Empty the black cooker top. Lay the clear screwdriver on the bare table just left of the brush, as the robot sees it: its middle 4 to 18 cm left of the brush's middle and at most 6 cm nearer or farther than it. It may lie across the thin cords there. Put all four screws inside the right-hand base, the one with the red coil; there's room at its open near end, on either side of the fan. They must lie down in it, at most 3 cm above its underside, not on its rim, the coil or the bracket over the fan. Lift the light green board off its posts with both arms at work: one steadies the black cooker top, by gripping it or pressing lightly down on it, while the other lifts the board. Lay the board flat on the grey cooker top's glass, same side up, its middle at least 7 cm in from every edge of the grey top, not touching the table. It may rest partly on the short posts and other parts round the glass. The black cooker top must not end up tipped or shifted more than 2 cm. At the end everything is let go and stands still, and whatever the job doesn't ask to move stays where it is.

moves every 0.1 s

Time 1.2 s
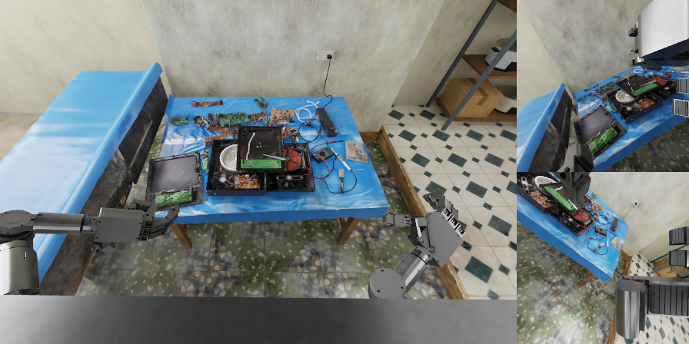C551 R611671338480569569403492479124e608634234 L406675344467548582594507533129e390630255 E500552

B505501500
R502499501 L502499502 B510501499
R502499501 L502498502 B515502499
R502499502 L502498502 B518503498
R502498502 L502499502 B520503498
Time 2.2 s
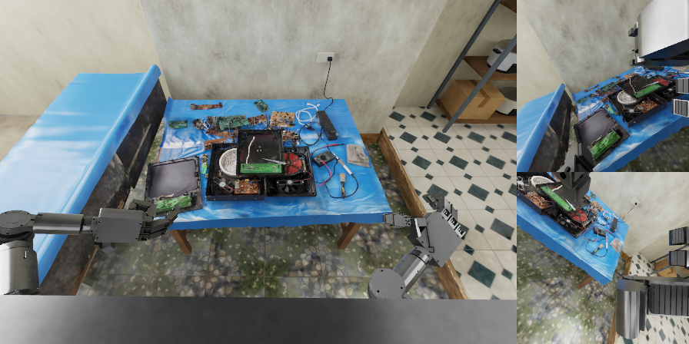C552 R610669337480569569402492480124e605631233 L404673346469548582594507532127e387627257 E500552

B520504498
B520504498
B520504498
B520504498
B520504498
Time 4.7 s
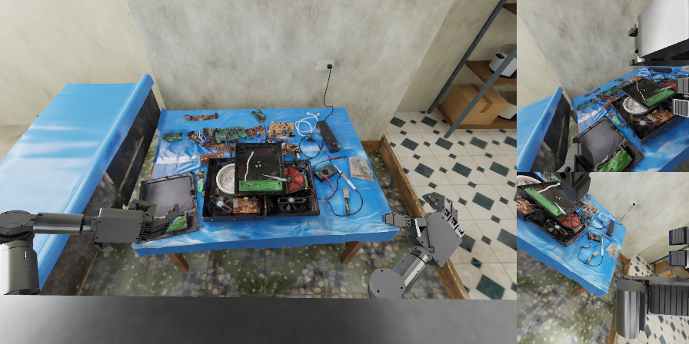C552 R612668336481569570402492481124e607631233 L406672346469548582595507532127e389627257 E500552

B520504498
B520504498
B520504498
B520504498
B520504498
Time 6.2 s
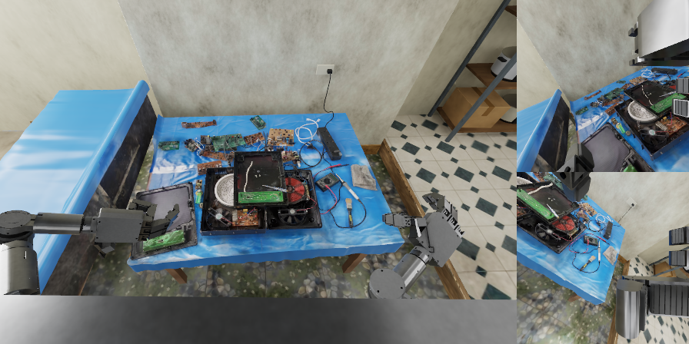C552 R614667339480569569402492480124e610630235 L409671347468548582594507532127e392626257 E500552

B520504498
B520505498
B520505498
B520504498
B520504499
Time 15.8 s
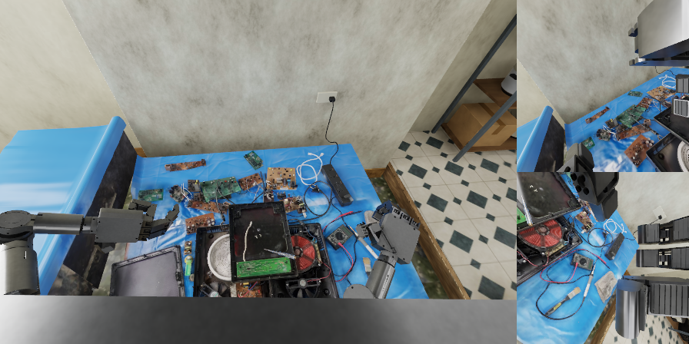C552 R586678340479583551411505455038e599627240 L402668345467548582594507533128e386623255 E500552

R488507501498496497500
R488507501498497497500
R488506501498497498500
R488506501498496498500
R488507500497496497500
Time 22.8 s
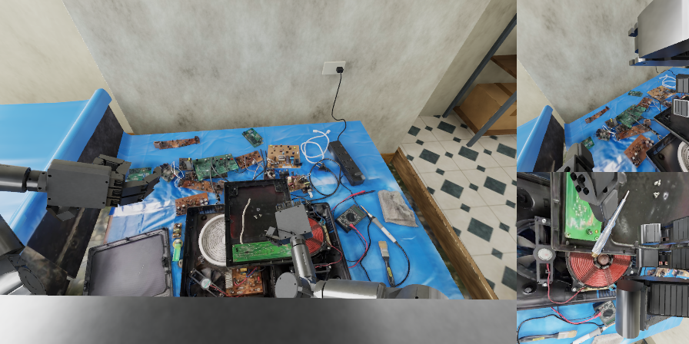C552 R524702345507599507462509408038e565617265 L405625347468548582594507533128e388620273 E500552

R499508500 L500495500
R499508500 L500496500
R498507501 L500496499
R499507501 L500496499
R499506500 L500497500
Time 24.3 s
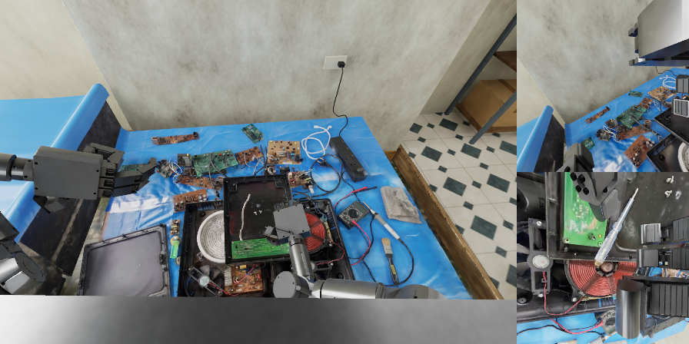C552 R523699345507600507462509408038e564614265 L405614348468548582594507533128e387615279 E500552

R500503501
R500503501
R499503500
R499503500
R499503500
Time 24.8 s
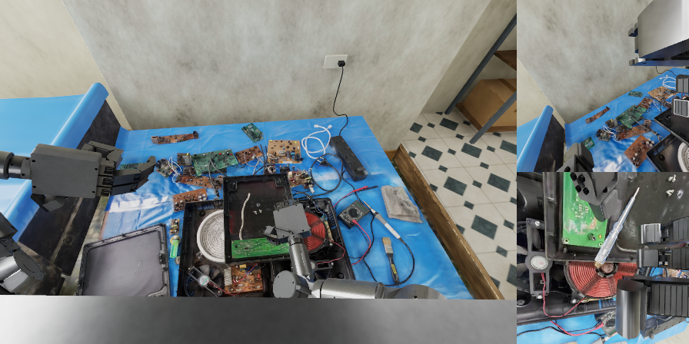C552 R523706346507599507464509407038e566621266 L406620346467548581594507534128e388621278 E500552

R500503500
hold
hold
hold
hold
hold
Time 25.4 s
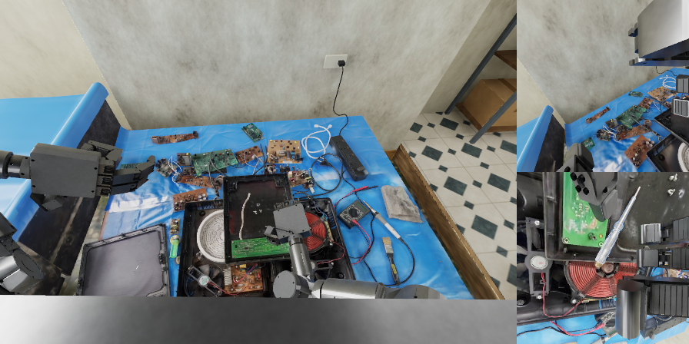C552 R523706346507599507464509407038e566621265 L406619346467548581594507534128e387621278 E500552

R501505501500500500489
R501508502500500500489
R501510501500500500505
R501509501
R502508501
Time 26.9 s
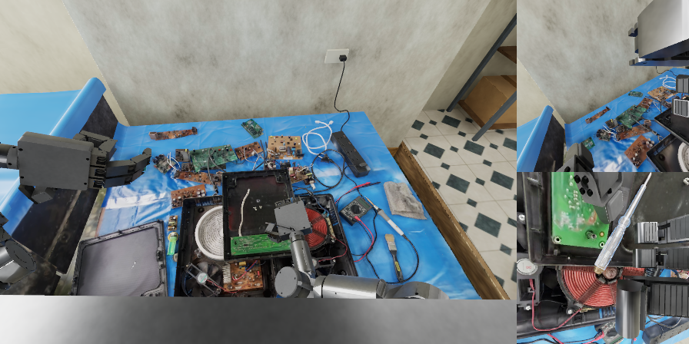C552 R523700346507600506463509408026e564614264 L405606346468548582594507533128e382611282 E500552

R500503501
R500504501
R501503502
R500502501
R500502500
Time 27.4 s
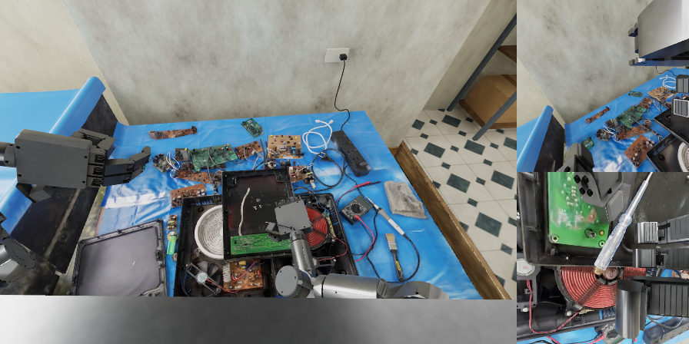C552 R523700347507600506463509408026e564614264 L405604346468548582594507533128e382610282 E500552

R500503500
R500503501
R500502502
R501503502500500500496
R501503501
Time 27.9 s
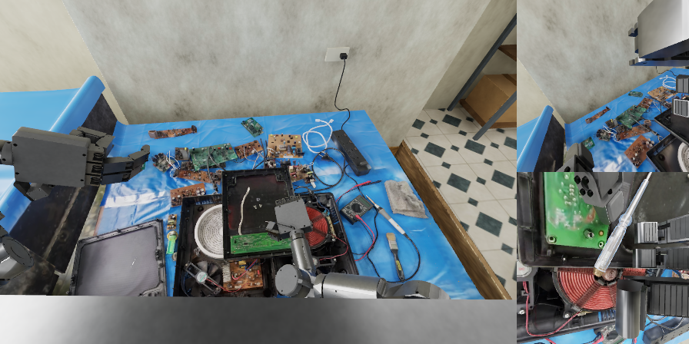C552 R524700349507600507463509407023e566615266 L405604346467548581594507534128e383611283 E500552

R500502501
hold
hold
hold
hold
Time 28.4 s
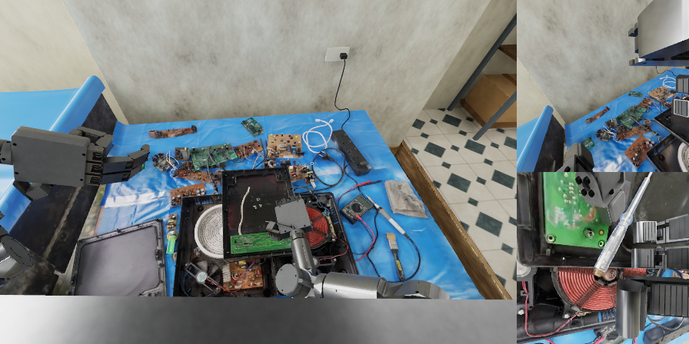C552 R524700349507600506464509407022e566615266 L405604346467548581594507534128e382611283 E500552

R500502500
R500503500
R500503500
R500502500500500500494
R500503500500500500494
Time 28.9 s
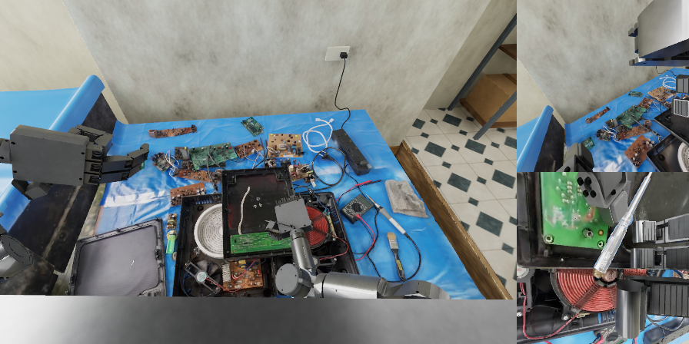C552 R524700349507600507464509407016e566615266 L405603346467548581594507534128e382610284 E500552

R500503500
R500503500
R500503500
R500503500
R500503500500500500494
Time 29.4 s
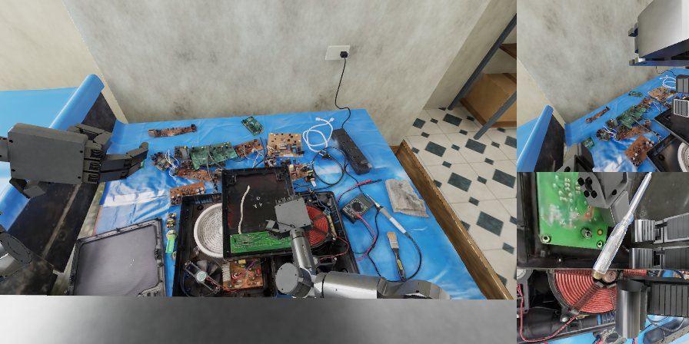C551 R524698352507600507463509407013e565614268 L405600349468548582594507533128e381608287 E500552

R500503500500500500494
R500502500
R500502500500500500505
hold
hold
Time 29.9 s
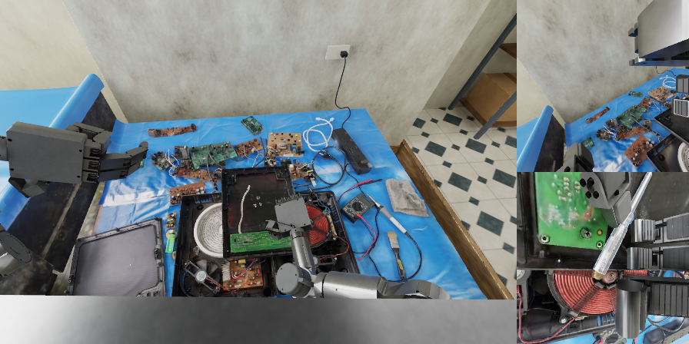C551 R524698352507600507463509407010e565614268 L405600349468548582594507533128e381608287 E500552

hold
hold
hold
R500501500500500500495
R500501500500500500495
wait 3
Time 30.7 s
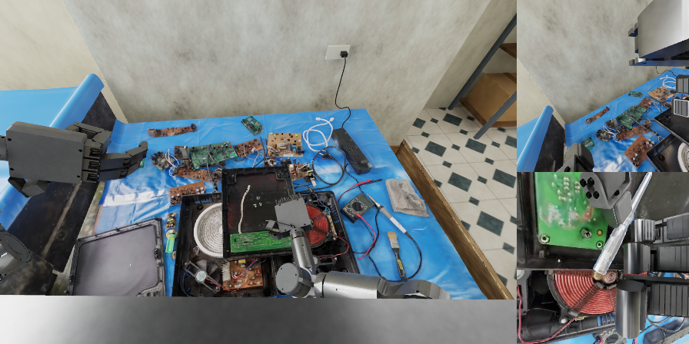C551 R524698352507600507463509407001e565613268 L405600349468548582594507533128e381607287 E500552

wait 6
R500497500
R500492500
R500483500
R500477500
R500474500e534541449 Le500502503
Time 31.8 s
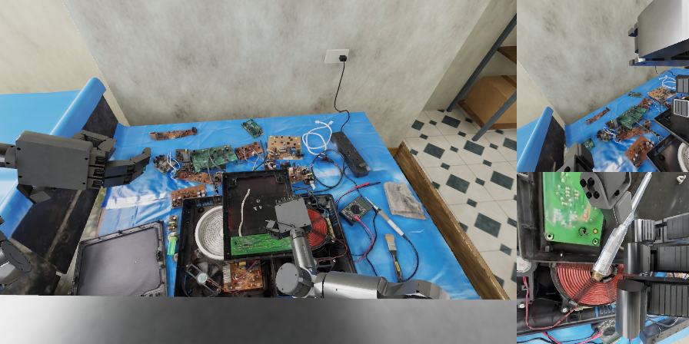C552 R523698349507599507463509408000e565615263 L405604346468548582594507532128e380611281 E500552

R500473500e537554441 L500502500e499507508
R502482496e528543455 L500507501e498511505
R501485496e514518477 L500506501
R500497498 L500502500
hold
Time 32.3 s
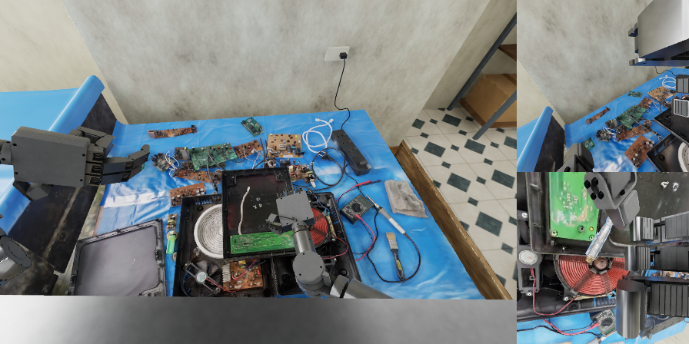C552 R524690350507600507463509407000e575625252 L405604346467547582594507533128e382611283 E500552

hold
hold
hold
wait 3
R498503499500500500528
R496505497501500500528
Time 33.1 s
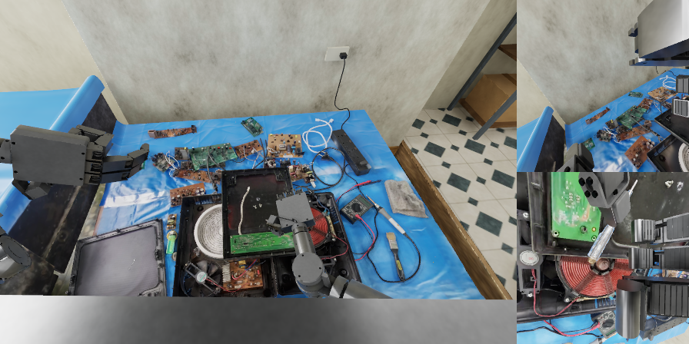C552 R524691349507600506464509407019e575625252 L405603346467547582594507534128e382610283 E500552

R497507497501500499514
R498507497
R500504498
R500505499
R500507499
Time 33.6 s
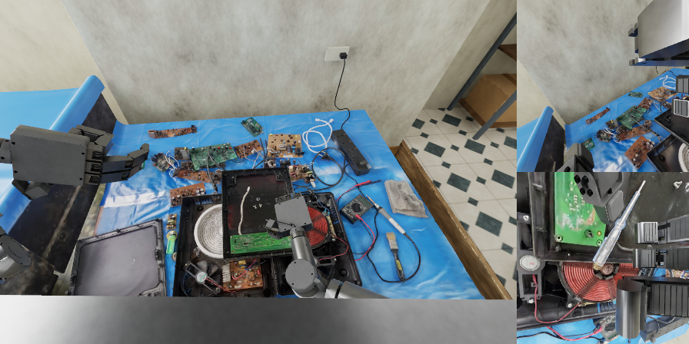C552 R523695347508599507464509407026e573624254 L405603346467547582594507534128e382610283 E500552

R500506499
R500505501
R501505503
R501504503
R501504503
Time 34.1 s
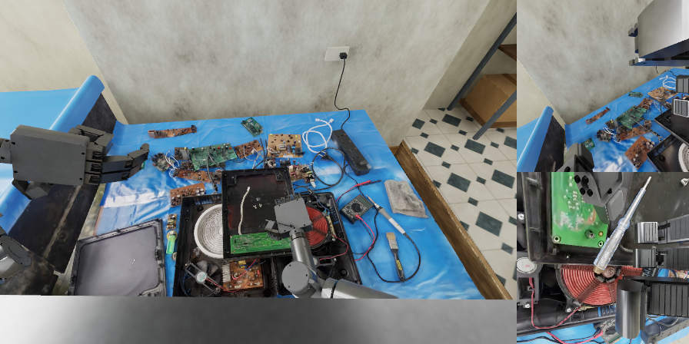C552 R523697348508599507464509407026e572622258 L405603346467547582594507534128e382610283 E500552

R500504503
R500503502
R500502502
R501503502
R501503502
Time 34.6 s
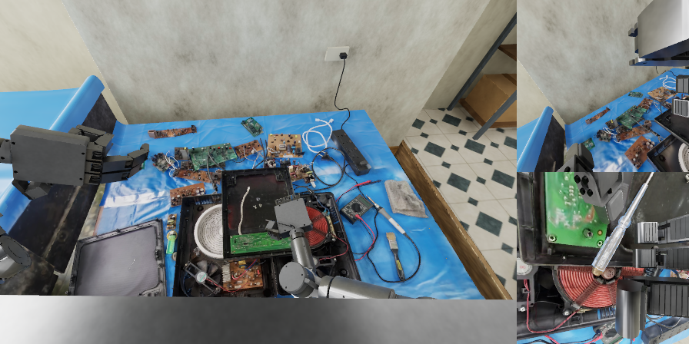C552 R524699349508599507464509407026e570620261 L405603346467548582594507534128e382610283 E500552

R500502501
R500501501
R500502501
R500502501
R500502500
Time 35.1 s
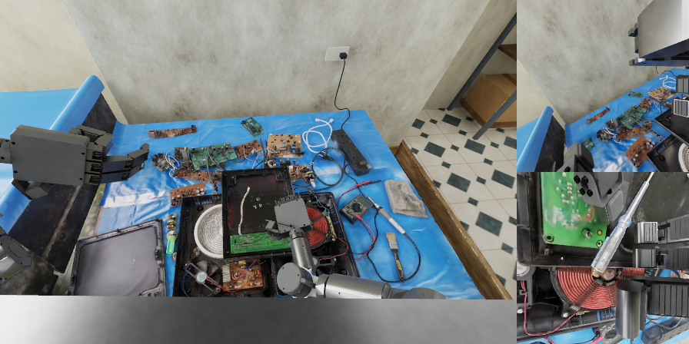C552 R524699349507599507464509407026e567617264 L405603346467548582594507534128e382610283 E500552

R500502501
R500503501
R500502501
R500502501500500500496
R501503502
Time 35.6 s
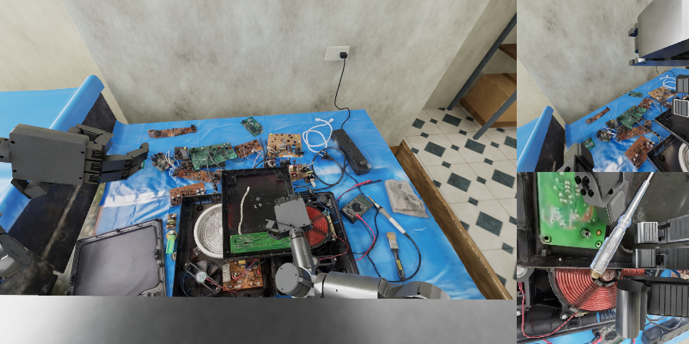C552 R524700350507599507464509407023e566616266 L405602346467548582594507534128e382610284 E500552

R501503501
hold
hold
hold
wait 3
R500501500
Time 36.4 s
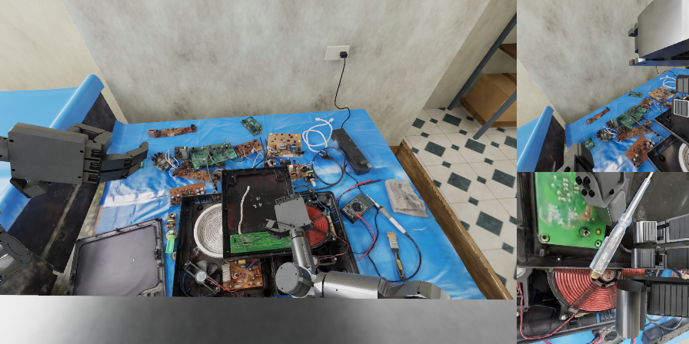C551 R523698352507599507463510407022e565614268 L405600349467548582594507533128e381608287 E500552

R500502500
R500503500
R500504500
R500503500
R500503500500500500495
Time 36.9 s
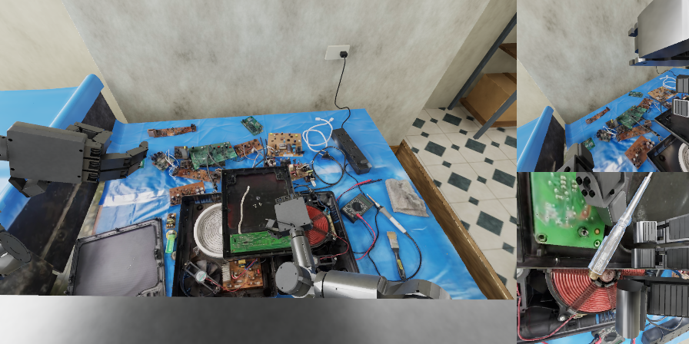C551 R523698352507599508464510407020e565614269 L405600349467548582594507533128e381608287 E500552

R499504500500500500495
R500504500
R500503500
R500503500
R500503500
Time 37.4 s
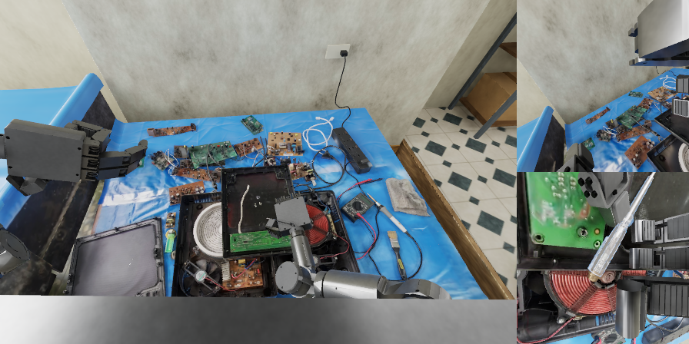C552 R521697353507599508463510408014e562613269 L403598350468548582594507533128e378607289 E500552

R500503500500500500494
R499503500500500500494
R499503500
R500503500500500500506
hold
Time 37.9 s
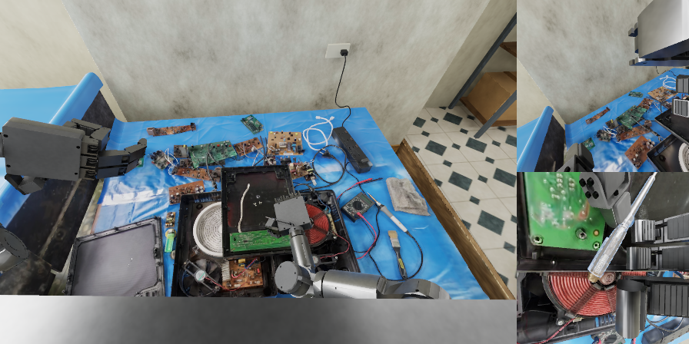C552 R521697353508599508463510408010e562613269 L403597350468548582594507533128e378606289 E500552

hold
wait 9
R500499499
R500497499
R500495500
R500495500
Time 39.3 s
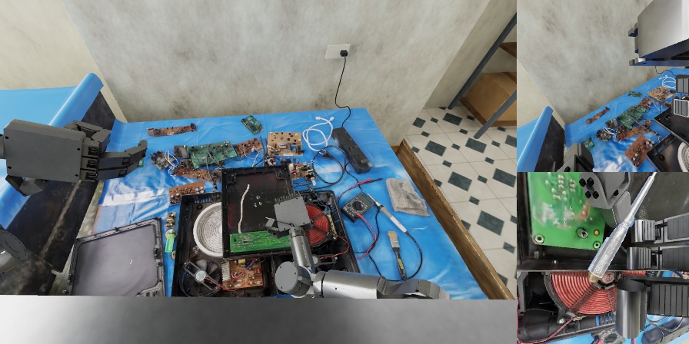C552 R521697353508599508463510408010e562613268 L403598350468548582594507532128e378606289 E500552

R500493500
R500492500
R500491500
R500491500
R500494500 L500502499
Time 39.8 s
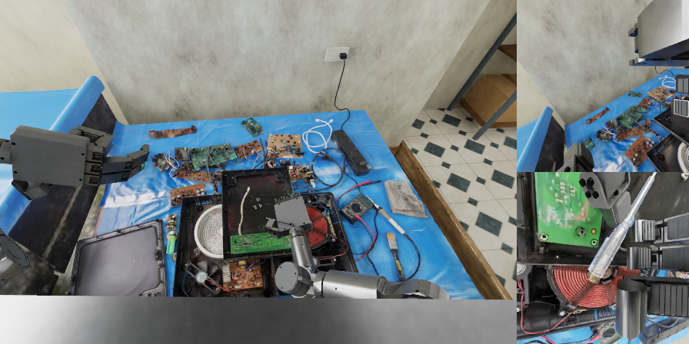C552 R524699350508599508464510407010e565615267 L405603346468548582594508533128e381610283 E500552

R500498500 L500503500
L500503500
L500502500
hold
hold
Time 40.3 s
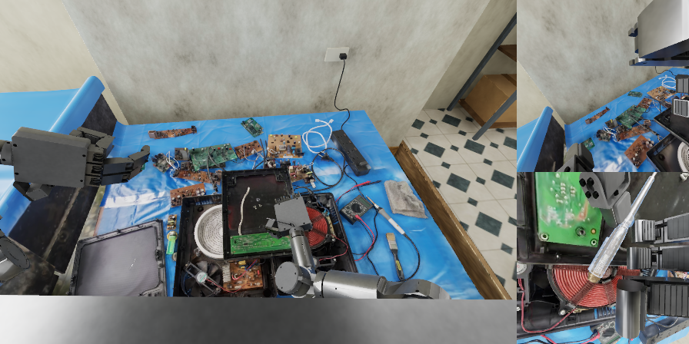C552 R524699350508599508464510407010e566616265 L405604346468548582594507533128e381611282 E500552

hold
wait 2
R503488499
R506478499
R517472494499503503500e532530450
R526474493499506503500
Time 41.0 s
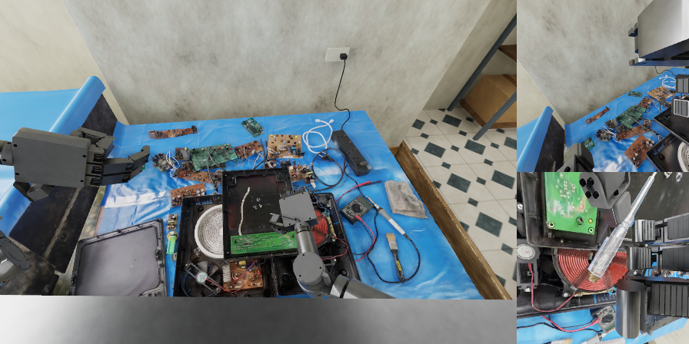C552 R527691350508599508462510408010e575625253 L405604346468548582594507533128e381611282 E500552

R521485494499506502500
R515495495499504502500
R513496497499504501500
R513496497499504500500
R513496497499504501500
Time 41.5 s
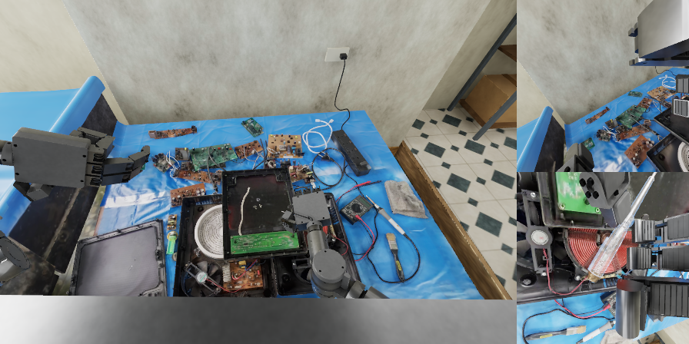C552 R537687348506600505453507412010e579628244 L405604346468548582594507533128e381611282 E500552

R513495497499504501500
R513496497499504501500
R510497498
R511498498500503500500
R512499497500504501500
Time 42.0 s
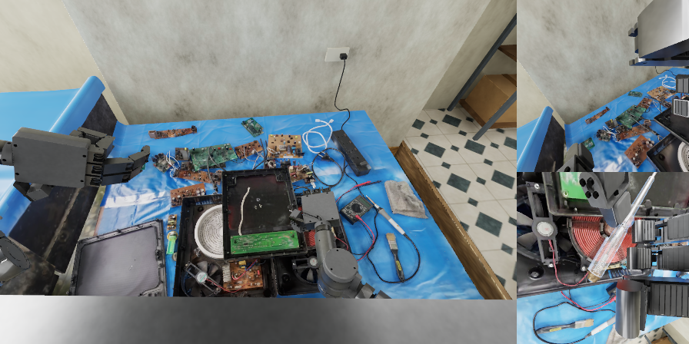C552 R543685347505600504448506415010e580628240 L405604346468548582594507533128e381611282 E500552

R514500496499504501500
R514499496499504500500
R513499496499504501500
R514499496499504501500
R514500496499504501500
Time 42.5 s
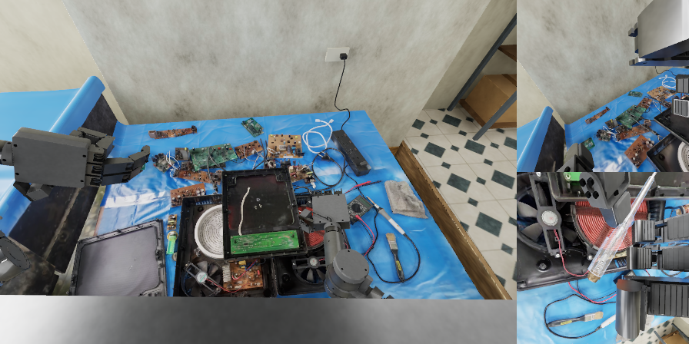C552 R550685345504600502442504419010e581629237 L405604346468548582594507533128e381611282 E500552

R510500497500503500500
R511500497500504500500
R513500497499504501500
R514500497499504501500
R514500496499504501500
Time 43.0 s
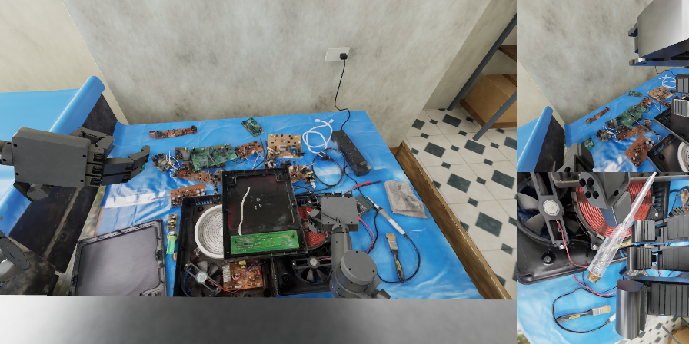C552 R557685343503600500436502423010e582629234 L405604346468548582594507533128e381611282 E500552

R513500496499504500500
R513501496500504500500
R513501496500504501500
R511500496499503501500
R511500497499503500500
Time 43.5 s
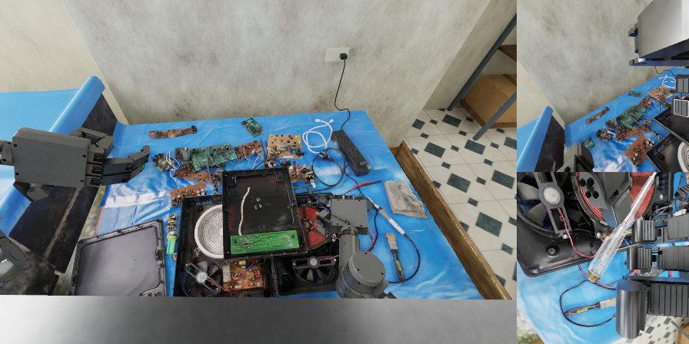C552 R563686341502600499431501427010e583629232 L405604346468548582594507533128e381611282 E500552

R512500497499504500500
R514500496499504501500
R514501496500504501500e506501498
R513501496500504501500
R514500496499504500500
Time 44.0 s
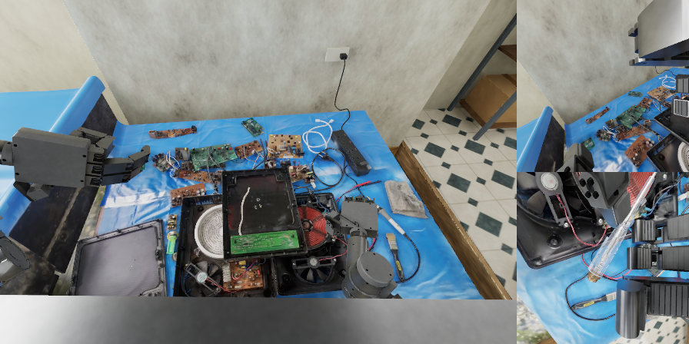C552 R571686340501600498426499433010e584629230 L405604346468548582594507533128e381611282 E500552

R514500496499504500500
R511500496499503501500
R511500496499503501500
R512501496500504501500
R513501496500504500500
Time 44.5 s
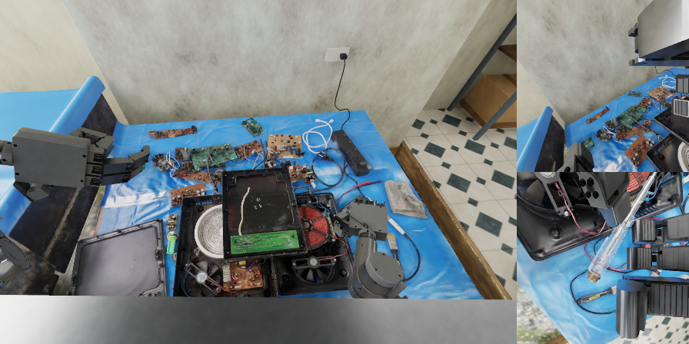C552 R577687337500600496422497438010e585629229 L405604346468548582594507533128e381611282 E500552

R514500496499504500500
R514500496499504501500
R513501497499504501500
R514501496499504500500
R511500497500503500500
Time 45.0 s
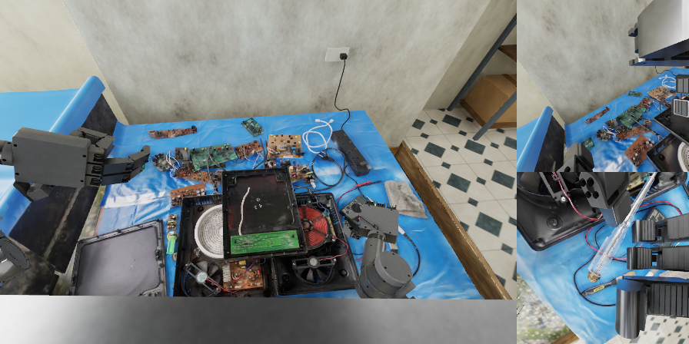C552 R583687336499600495418496443010e586629228 L405604346468548582594507533128e381611282 E500552

R511501497500504501500
R512502496499505501500
R513502496499505501500
R513502496499504501500
R513502496499504500500
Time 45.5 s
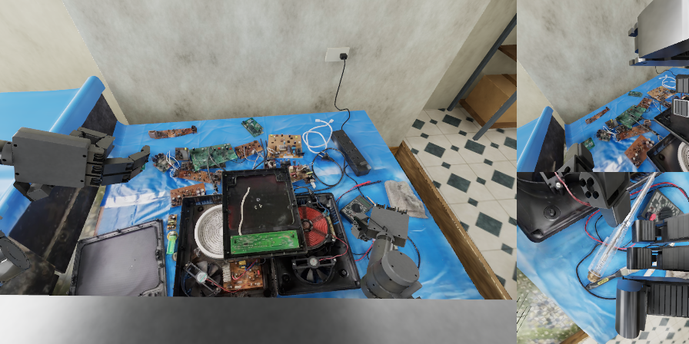C552 R591688334497600494414494450010e586629227 L405604346468548582594507533128e381611282 E500552

R513502497500505500500
R514502497500505501500
R510502497499503501500
R507505497499502500500
R508508498500502500500
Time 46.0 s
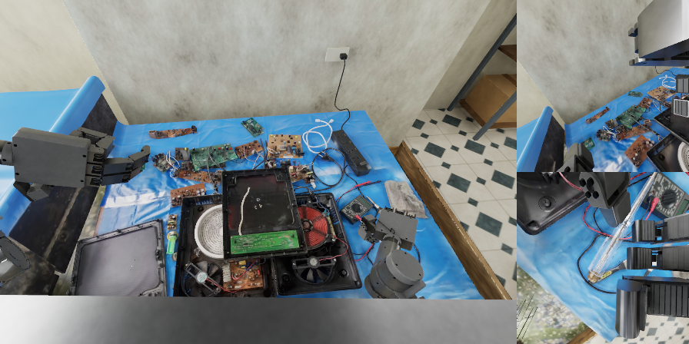C552 R596691332495600493410493456010e586629227 L405604346468548582594507533128e381611282 E500552

R510509497500503500500
R510509497499503500500
R510510497e507501504
R510510498500502501500e508501504
R508507498500502500500
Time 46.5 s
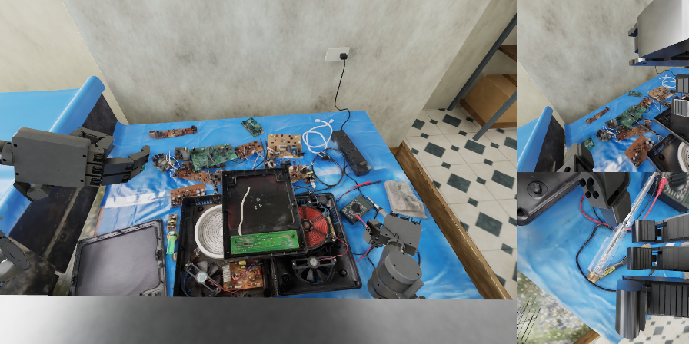C552 R601696330494600492409492460010e589629229 L405604346468548582594507533128e381611282 E500552

R504508499
R502512499
R502513500
R502513500
R502513500
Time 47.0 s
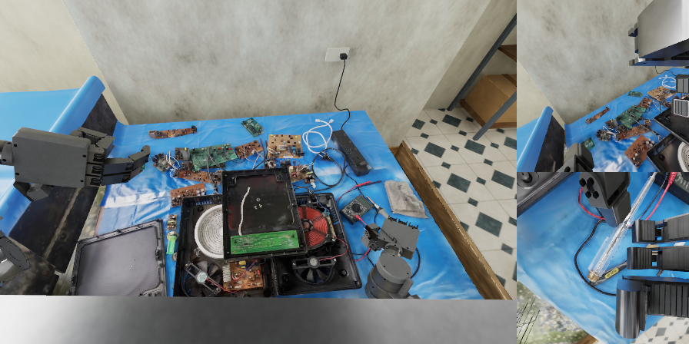C552 R602703330494600493409492460010e590630231 L405604346468548582594507533128e381611282 E500552

R502513499
R502512500
R502513500
R501512500
R501511500
